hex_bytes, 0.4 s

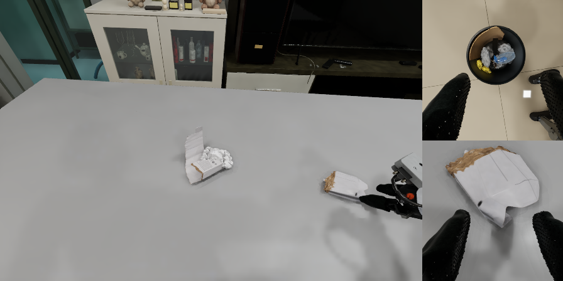R 393 404 249, -31 73 61, 89 -1 46, 53. L -353 511 -218, -34 94 6, 16 -1 99, 58. Camera 451, 2 70 72, 100 -3 0

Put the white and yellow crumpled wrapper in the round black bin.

80B7A590B7D777E7FF4E68008008008008008003F2
